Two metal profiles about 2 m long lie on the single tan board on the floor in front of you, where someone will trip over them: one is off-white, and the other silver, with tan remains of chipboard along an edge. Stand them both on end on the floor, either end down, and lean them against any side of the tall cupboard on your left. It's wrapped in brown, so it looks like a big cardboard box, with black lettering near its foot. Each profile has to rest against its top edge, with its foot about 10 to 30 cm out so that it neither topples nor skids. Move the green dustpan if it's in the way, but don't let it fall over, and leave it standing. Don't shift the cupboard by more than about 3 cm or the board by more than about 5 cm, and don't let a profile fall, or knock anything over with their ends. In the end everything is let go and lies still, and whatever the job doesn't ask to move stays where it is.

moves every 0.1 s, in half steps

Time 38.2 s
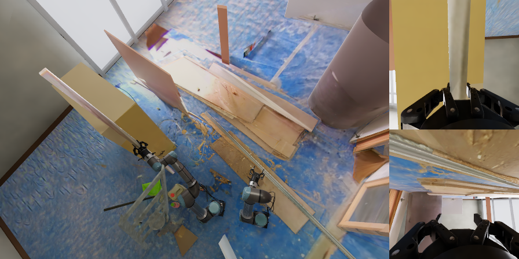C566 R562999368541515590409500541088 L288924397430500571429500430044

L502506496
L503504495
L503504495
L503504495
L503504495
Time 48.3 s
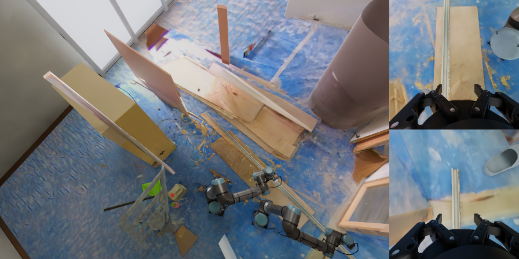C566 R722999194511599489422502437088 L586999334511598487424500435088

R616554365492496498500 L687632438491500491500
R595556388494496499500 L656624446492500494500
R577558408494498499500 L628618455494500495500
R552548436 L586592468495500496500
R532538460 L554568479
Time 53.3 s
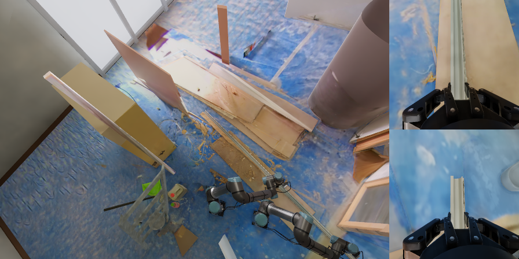C566 R737999175512598486423500436039 L612999324515597482423500436039

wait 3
L499504502
L499506502
L499506502
R500500500 L497502501
L497500501
R500490500501500503490 L497482501501500503490
R497482501 L499464502503500504490
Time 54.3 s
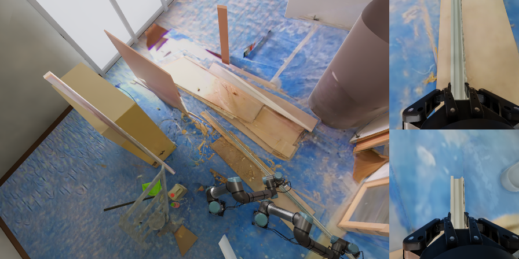C566 R737999175512598486423500436039 L612999325515597482423500436039

R494470504506500505490 L499426506506500505490
R491460505509502504490 L499394511510502507490
R482454514515504505490 L500358524514504507490
R473452520520506505490 L502328534519506507490
R459452534524508505490 L503308550524508505490
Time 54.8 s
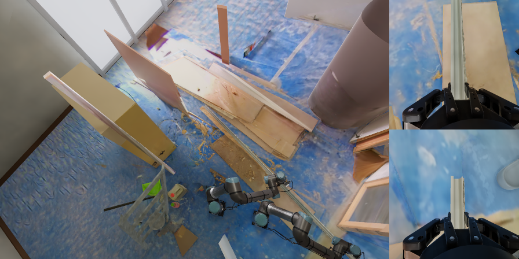C566 R736999177509599491423502437039 L613999328512598488423502437039

R451454543528510502490 L503296563527510504490
R440458556530512501490 L502294574530512501490
R432462567534514498490 L502294585532514498490
R429466579535514497490 L503296592533516496490
R425468588536516495490 L502298598534516494490
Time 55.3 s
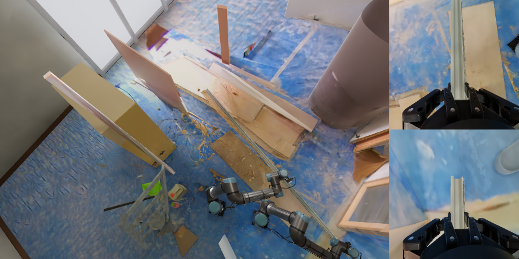C566 R727999185510599506419511443039 L613999339512599503419511443039

R424470599537516493490 L501302600535516492490
R424472608537516491490 L500304602537518491490
R424474617538518489490 L500308602538518489490
R426474622539518488490 L500310602539518488490
R429476630540518486490 L498314601540518486490
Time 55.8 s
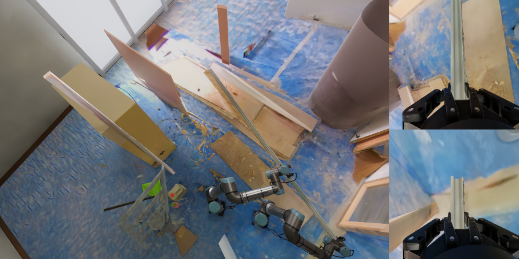C566 R716999201516596524415526454039 L614999355518596521415526454039

R431476635540518486490 L497316598538520485490
R434476643541518484490 L496318598539520483490
R436476649543518485490 L495318595539520483490
R439474655544518483490 L492318591541520484490
R441474660544518483490 L491320589541520484490
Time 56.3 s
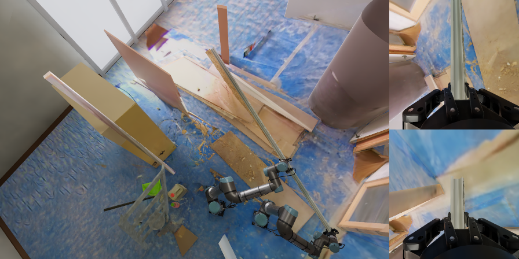C566 R707999222527587541414541469039 L613999371529588538414541469039

R445474667544518483490 L488322585542518482490
R448474670542518482490 L487324583544518483490
R450474675544518483490 L485326579544518483490
R450474680544518483490 L482328575545518484490
R451474683543518485490 L480328570545516484490
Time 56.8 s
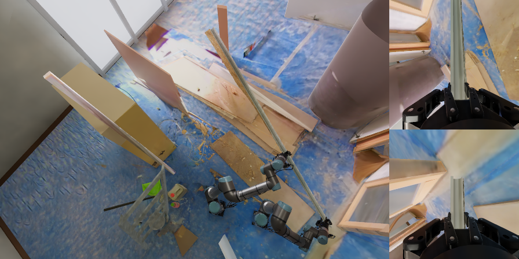C566 R700999247540573555417554488039 L610999384540574553417554488039

R449474686543518485490 L477330567547516485490
R449474691544518486490 L474332563549514486490
R448474692544516486490 L472334560549512486490
R444474697544516488490 L470336554550510488490
R441474698545514490490 L467338551550510488490
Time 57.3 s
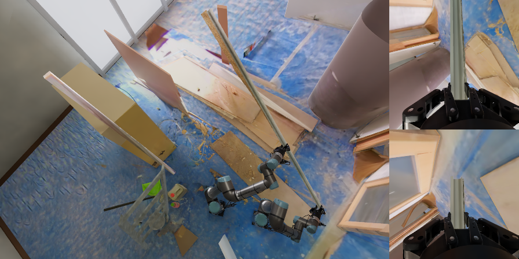C566 R693999275551556565421561509039 L606979394550556566421560509039

R435476702544514492490 L463342545552508489490
R430476704544514492490 L461344539553508490490
R422476705545512495490 L458346533553506492490
R415476706544512496490 L456348528553506492490
R407478704543512498490 L452352521554504495490
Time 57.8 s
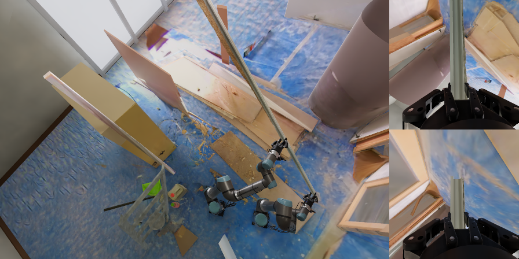C566 R684999305558539571425560528039 L600955400555533577425559528039

R399478702542510500490 L450356516554502495490
R387480699541508502490 L447362508553500496490
R378480696540508504490 L445368503552498498490
R366482689539506507490 L442374497551498500490
R357482684538504509490 L440380491548496501490
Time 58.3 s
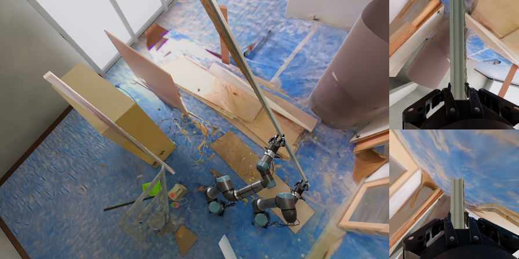C566 R668999335562525575426551544039 L591934401555510583426551544039

R344482674534502512490 L438388486547494503490
R335484665533500514490 L436394481547492504490
R323486653530498516490 L437402474544492505490
R313488641527498517490 L437408470542490509490
R302490627525494521490 L435418465540488510490
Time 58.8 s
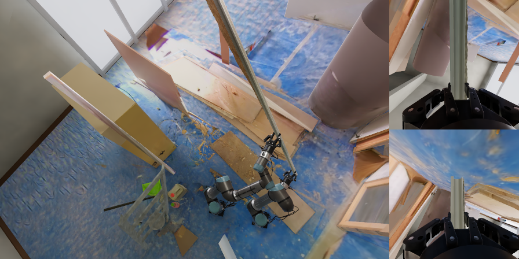C566 R643999359560517578423538551039 L581917399552490585423537551039

R294492617523494522490 L434424462539488512490
R288494601520490523490 L434434457536486513490
R283496589517488524490 L435442456533484514490
R277498573515486525490 L436450454531482515490
R273498562513486524490 L434456453528482516490
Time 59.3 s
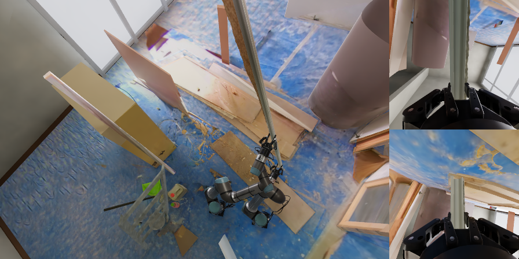C566 R612999375554516582417523550039 L570906393546477586417523551039

R271498548510484525490 L435464451526480515490
R272500537510482525490 L437470450525480517490
R278502525509482524490 L441476452523480517490
R286502517507480523490 L443482453521480517490
R306504507506482520490 L449488458517480515490
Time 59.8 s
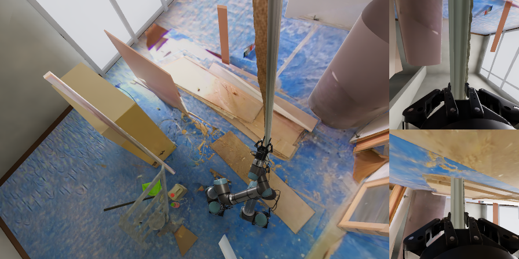C566 R578999381545517588411510544039 L559901386539469587410509543039

R324504502505482518490 L455492461515482514490
R351504497504484515490 L463496467512484512490
R374506495502486514490 L469500472510486511490
R403506494499490511490 L477502478507490508490
R426506493500492509490 L486502482506492507490
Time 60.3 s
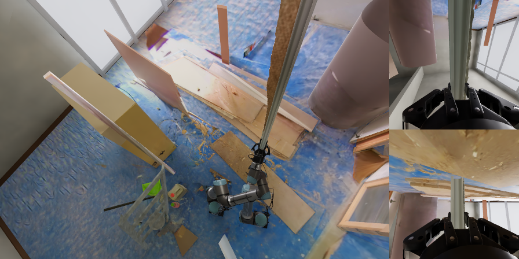C566 R557999381536518591407502537039 L553900381533466588407501536039

R451506496499494506490 L493502488505496504490
R469504496 L497502492
R481504498 L501502494
R490504498 L504502495
R494504499 L506504496
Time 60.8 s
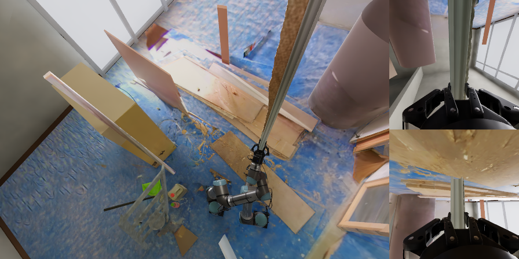C566 R552999381534519592406500535039 L551900380532465588406500534039

R496504498 L506504496
R496504498 L505504498
R498504499 L505502498
L504502500
hold
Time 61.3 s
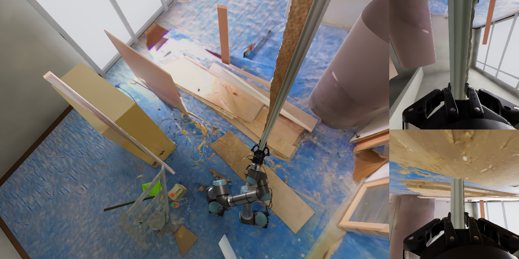C566 R551999381534519592406500535039 L552900380533465588406499535039

hold
hold
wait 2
R501500498500500500540
R499500497500500500540
R499500497500500500540
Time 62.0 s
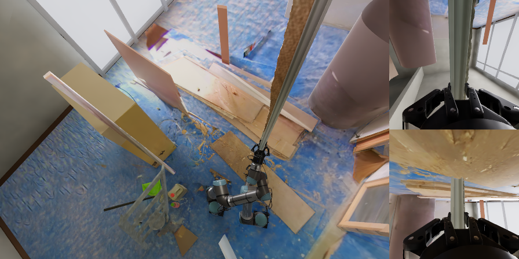C566 R551999381534519592406500534041 L552900380533465588406499535039

R499500497500500500540
R498494490500500500540
R494490484500500500528
R485478457501500498512
R476466433501500498509 L499500502
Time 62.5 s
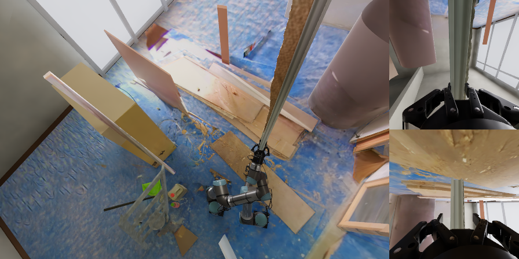C566 R550999378534520592406500534085 L552900380533465588406499535039

R472460420501500498505 L490500506500498500490
R470456415 L484500510500496500490
R475464431 L469500523500492500490
R483472448 L456500532500490500490
R490482466 L433502548500486500490
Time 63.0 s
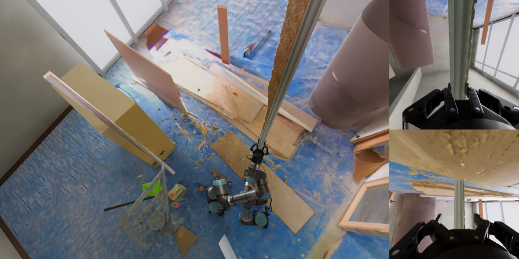C566 R546999368534519592406501534088 L549901382530465589405499532039

R493490481 L414502559500484500490
R498494490 L388502573500478500490
R500496496 L368502581500476500490
R501496498 L345502588500472500490
R501496498 L329504594500468500490
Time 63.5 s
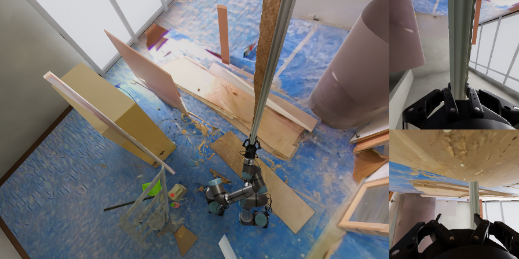C566 R546999366534519592406501534088 L532901394520465592402499521039

L314504593500466500490
L303504592500466500490
L295506586500466500490
L291506580500466500490
L287506571500466500490
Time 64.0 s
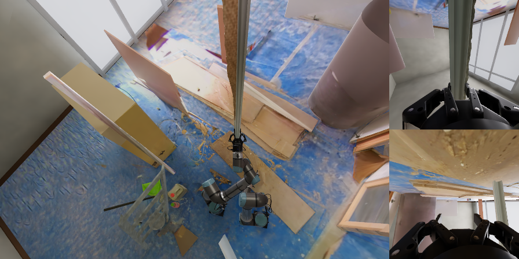C566 R546999366534519592406500534088 L503902408503465594400499503039

L285508566500466500490
L282508558500466500490
L281508551500466500490
L278508543500468500490
L277510536501468498490
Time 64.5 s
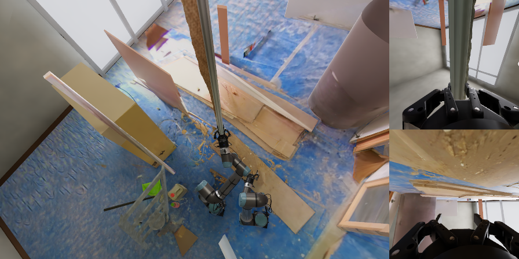C566 R546999366534519592406500534088 L470903417486465593401499485039

L276510528501468498490
L275510521501468498490
L274512514500468500490
L273512507500470500490
L272512500500470500490
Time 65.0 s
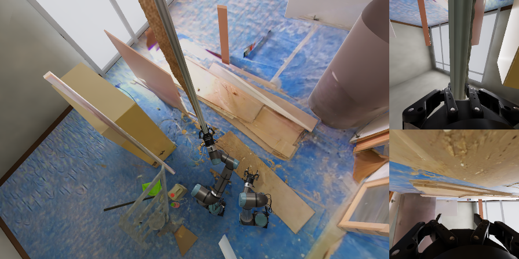C566 R546999366534519592406500534088 L436905421471465589405500469039

L273514494500470500490
L273514487500470500490
L273514483500470500490
L273516478500472500490
L275516475500472500490
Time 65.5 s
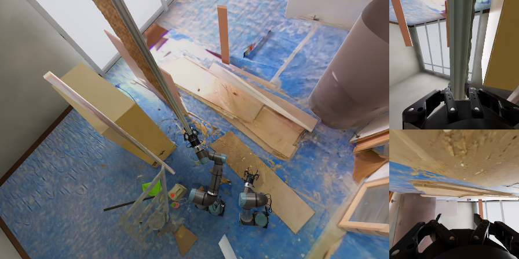C566 R546999366534519592406501534088 L402906419457465583411500454039

L276520473498472499490
L277522471498474499490
L276522468498474499490
L277522467500474500490
L280520468500476500490
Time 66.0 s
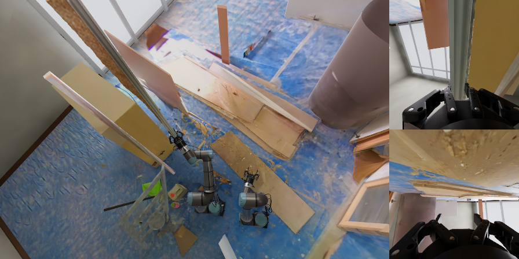C566 R546999366534519592406501534088 L368910415446465577419500442039

L285522473500476500490
L295522480501480498490
L302522488499482497490
L317522497494484493490
L332522509491486491490
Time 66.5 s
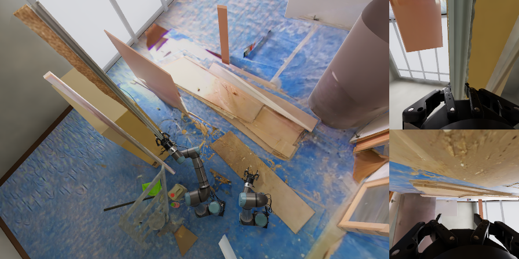C566 R546999366534519592406501534088 L337913413437467571425500434039

L355522517486488487490
L373520526485492486490
L397518531485494486490
L416516533486496487490
L437512530488498488490
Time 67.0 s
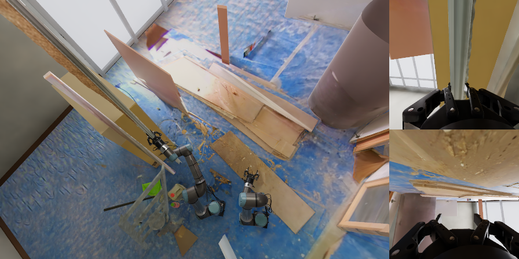C566 R546999366534519592406501534088 L319916417432476570428500430039

L451510528490498489490
L466508521493500492490
L476506517494500493490
L484504510
L490502506
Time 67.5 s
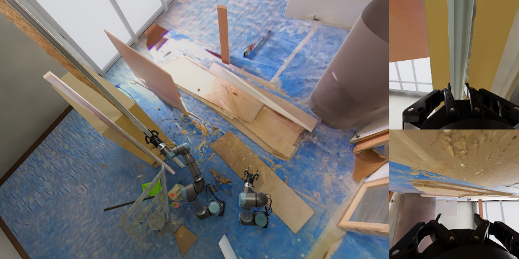C566 R546999366534519592406501534088 L314917419431482570429500430039

L500500500500500500490
hold
hold
hold
L500500500
hold
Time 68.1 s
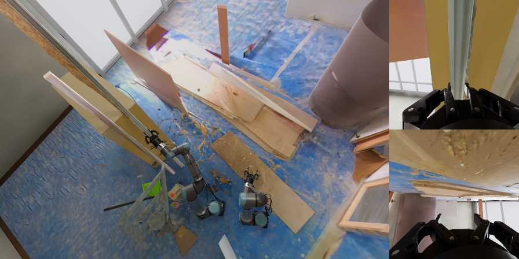C566 R546999366534519592406501534088 L314917420431482570429500430039

L497502505
L494504508498500499490
L494506508
L493506510
L495506506
L497504505
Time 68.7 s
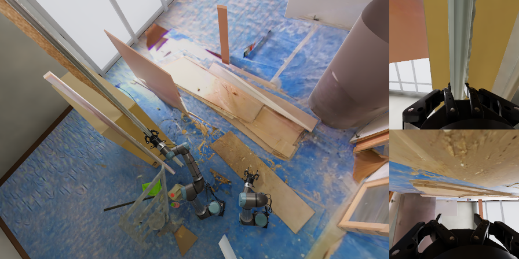C566 R546999366534519592406501534088 L313917420431482570429500430039

L498504504
L498502504
hold
hold
L500502500
L500504500
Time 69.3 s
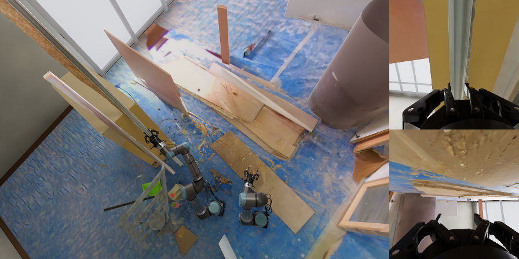C566 R546999366534519592406501534088 L313918421431482570429500430039

L501506498
L501508498
L503506495
L503504493
L503504495
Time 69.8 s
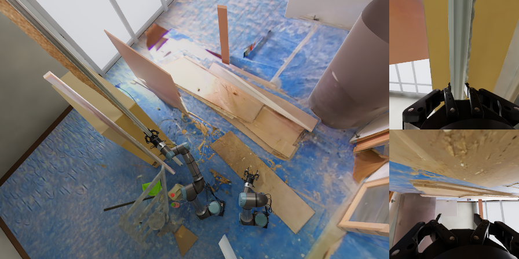C566 R546999366534519592406501534088 L313920421431483570429499430039

L503502495
L503502495
L503502495
L503502495
L503502495
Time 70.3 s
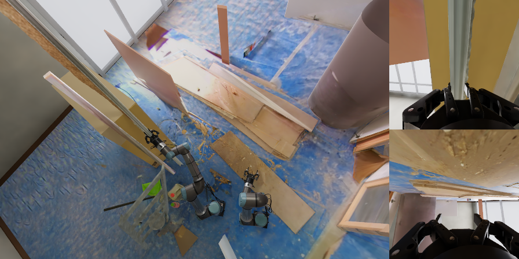C566 R546999366534519592406501534088 L313920421431483570429499430039

L503502493
L503504493
L503504493
L503502495
L504502495
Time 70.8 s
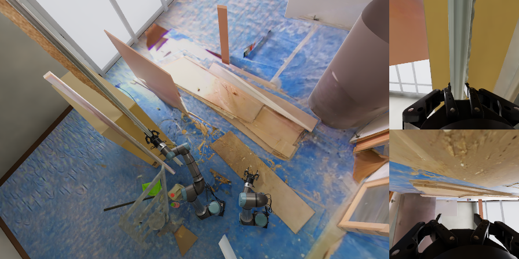C566 R546999366534519592406501534088 L313922421431483570429499430039

L504502495
L504502495
L504504495
L504504495
L504504495
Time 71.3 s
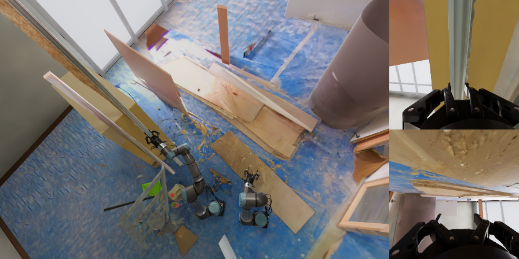C566 R546999366534519592406501534088 L313923421431483570429499430039

L504504495
L504502495
L504502495
L504504497
L504506497
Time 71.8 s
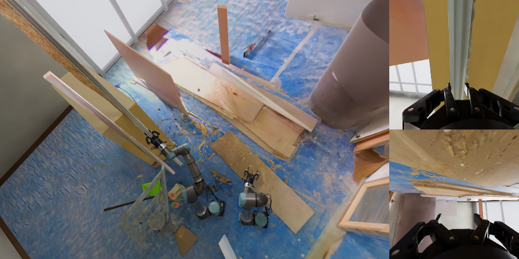C566 R546999366534519592406501534088 L313923420431482570429500430039

L500500500
L500500500
L499498502
hold
hold
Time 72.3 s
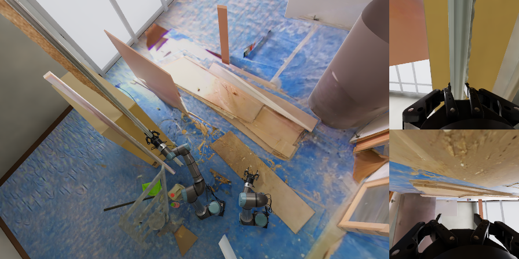C566 R546999366534519592406501534088 L313923420431483570429500430039

hold
L502498496502500501540
L503498495502500501540
L503498495502500501540
L502500496500500500540
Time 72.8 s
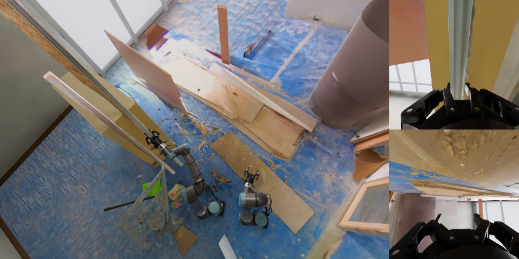C566 R546999366534519592406501534088 L313923420431482570429500430051

L505500494500500500540
L507504494498500499529
L525508474498500499514
L546510455500500500509
L567514434500500500505
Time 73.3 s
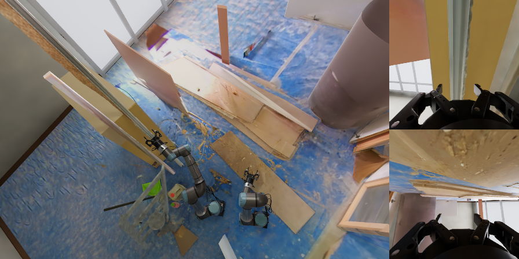C566 R546999366534519592406501534088 L316923417431482570429500430087

L583516420
L592518409
L597520404
L590518410
L582518417
